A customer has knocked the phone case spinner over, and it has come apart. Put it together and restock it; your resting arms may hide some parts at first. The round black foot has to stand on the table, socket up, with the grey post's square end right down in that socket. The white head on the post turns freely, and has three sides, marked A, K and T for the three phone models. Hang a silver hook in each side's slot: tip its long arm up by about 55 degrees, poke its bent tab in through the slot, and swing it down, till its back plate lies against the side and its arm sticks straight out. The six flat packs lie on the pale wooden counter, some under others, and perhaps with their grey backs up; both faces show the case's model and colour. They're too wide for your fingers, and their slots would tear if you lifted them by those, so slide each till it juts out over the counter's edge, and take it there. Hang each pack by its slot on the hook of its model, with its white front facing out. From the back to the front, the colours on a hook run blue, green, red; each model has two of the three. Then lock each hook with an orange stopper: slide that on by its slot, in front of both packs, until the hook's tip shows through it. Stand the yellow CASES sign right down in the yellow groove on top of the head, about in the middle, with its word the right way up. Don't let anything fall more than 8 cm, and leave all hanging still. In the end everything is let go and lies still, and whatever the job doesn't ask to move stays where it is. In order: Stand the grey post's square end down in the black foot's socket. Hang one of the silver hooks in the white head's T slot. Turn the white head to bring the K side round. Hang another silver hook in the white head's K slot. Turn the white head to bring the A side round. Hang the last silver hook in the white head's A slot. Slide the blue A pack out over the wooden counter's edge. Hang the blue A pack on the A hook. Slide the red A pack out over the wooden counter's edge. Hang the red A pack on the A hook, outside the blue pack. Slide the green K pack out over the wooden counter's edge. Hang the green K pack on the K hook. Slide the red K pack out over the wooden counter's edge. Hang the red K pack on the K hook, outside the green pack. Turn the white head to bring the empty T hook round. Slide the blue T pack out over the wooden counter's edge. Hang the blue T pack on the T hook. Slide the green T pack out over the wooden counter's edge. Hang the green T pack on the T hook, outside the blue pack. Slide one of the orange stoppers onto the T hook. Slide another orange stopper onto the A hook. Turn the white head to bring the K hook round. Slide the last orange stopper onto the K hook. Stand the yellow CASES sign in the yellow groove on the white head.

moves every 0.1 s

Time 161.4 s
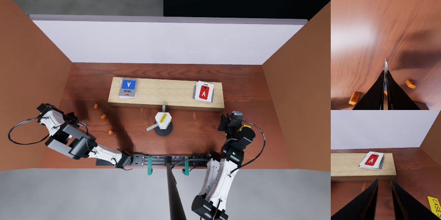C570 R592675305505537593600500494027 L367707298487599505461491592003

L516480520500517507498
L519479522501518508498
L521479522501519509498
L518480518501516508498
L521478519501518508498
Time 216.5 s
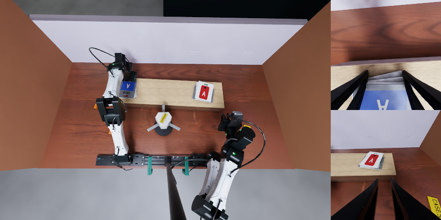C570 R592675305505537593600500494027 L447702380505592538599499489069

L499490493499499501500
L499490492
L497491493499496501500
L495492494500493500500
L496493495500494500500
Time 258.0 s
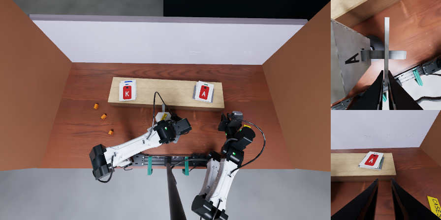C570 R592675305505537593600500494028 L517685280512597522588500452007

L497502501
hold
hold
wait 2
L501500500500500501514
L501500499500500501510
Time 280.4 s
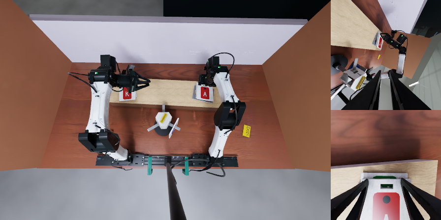C570 R577700369504595530599500487070 L487643336589541521534411531016

R503509506
R503508505
R503508505
R503507505
R503505505
R503503506
R504502505
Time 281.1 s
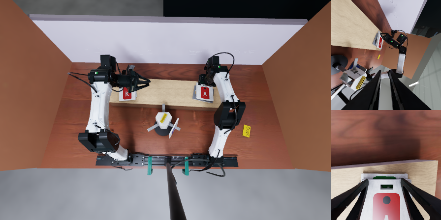C570 R577700370504595530599500487070 L487643336589541521534411531016

R504500505
R504498505
R504498507
R504500508
R505501509
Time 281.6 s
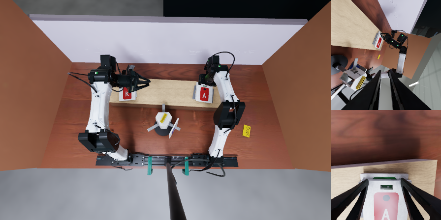C570 R577700369504596529599500487070 L487643336589541521534411531016

R505501509
R505501509
R504501508
R504500507
R504500506
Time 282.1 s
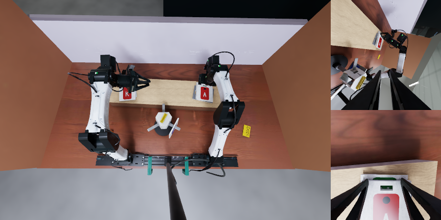C570 R577700370504596529599500487070 L487643336589541521534411531016

R504500506
R504500506
R504500506
R504499506
R504500506
R503499504
R502499503
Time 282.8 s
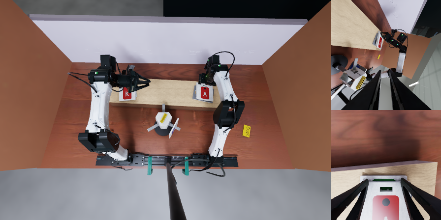C570 R577701371504596529599500486070 L487643336589541521534411531016

R502498503
R502498503
R502498503
R502498503
R502499503
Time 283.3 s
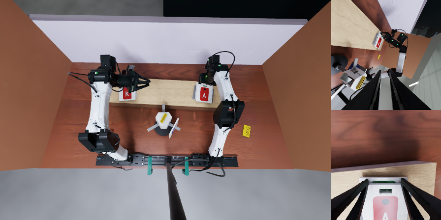C570 R578701371504596529599500486070 L487643336589541521534411531016

R501499502
R500496502
R500495502
R500495502
R500495502
R500495502
R500495502
R500495502
R500495502
R500495501
R500495501
R501497500500500500500
R501499498499500501500
R501501497498499501500
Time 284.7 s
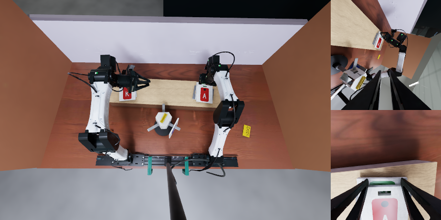C570 R579701371505596528599500485070 L487643336589541521534411531016

R499503496498497501500
R495504494497493501500
R492505491497490501500
R489506489496487501500
R487507486495485501500
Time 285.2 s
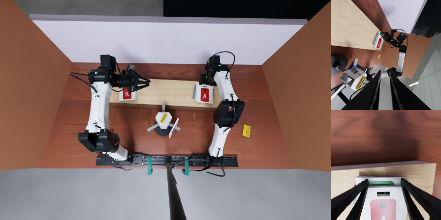C570 R579701371504596527599499490070 L487643336589541521534411531016

R485508482494483501500
R484509479493482501500
R484509477493481501500
R484510477493481501500
R483510476492481501500
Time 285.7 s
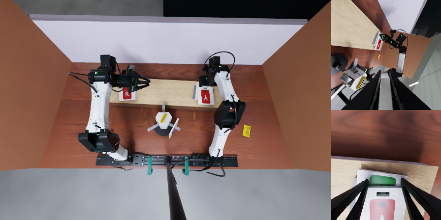C570 R577701368501597526600498505070 L487643336589541521534411531016

R483509477493482501500
R484508480493485502500
R484508479493486501500
R484507479493486501500
R484506479494487501500
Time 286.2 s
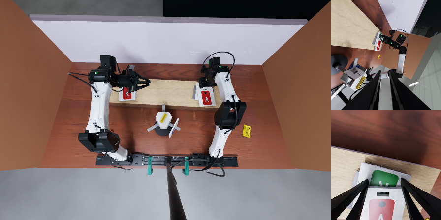C570 R576701366499597524599497517070 L487643336589541521534411531016

R484505480494488502500
R485504481494489502500
R485503482495491502500
R486501484496492502500
R486502485496493502500
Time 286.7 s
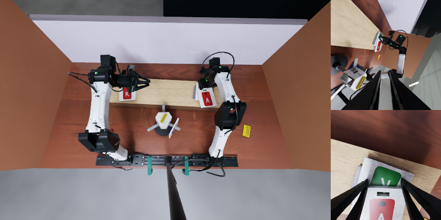C570 R575701364497598522597498522070 L487643336589541521534411531016

R487502486496493502500
R487501486496494502500
R487501486496494501500
R487501487497494501500
R487501488497494501500
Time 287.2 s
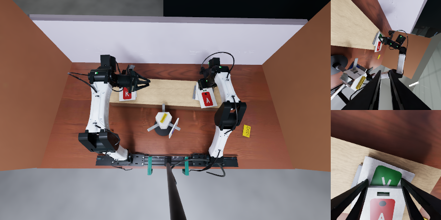C570 R575701363497598521597498523070 L487643336589541521534411531016

R487501488497495501500
R488501488497495502500
R488501488497495502500
R488501488497495501500
R488501488497495502500
R488501488497495502500
R488501488497495502500
R488501488497495502500
R488501488497495501500
R489501490498495501500
R491501494499497501500
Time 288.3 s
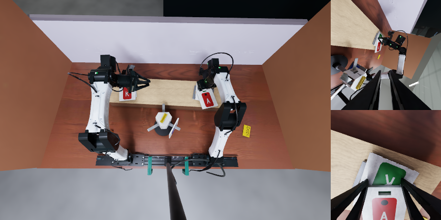C570 R574701361496598519597499526070 L487643336589541521534411531016

R494501495
R494501496
R494501496
R495501496
R495501496
R495494499502498501474
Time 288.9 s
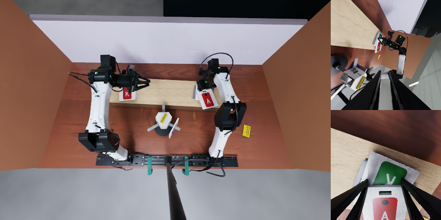C570 R573702361495598519596500527063 L487643336589541521534411531016

R495486503505498501474
R497475507509499500488
R500464511514499500500
R498459510517497497500
R495458506518494494500
